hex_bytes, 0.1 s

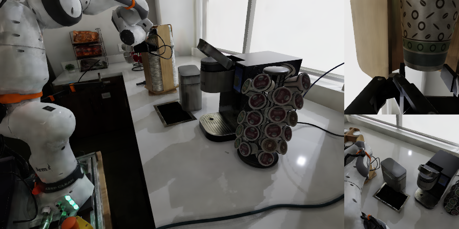R -144 56 1192, 21 0 98, -98 0 21, 55. Camera 495, -4 49 87, 100 9 0

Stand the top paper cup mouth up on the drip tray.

8027FA828800800800601
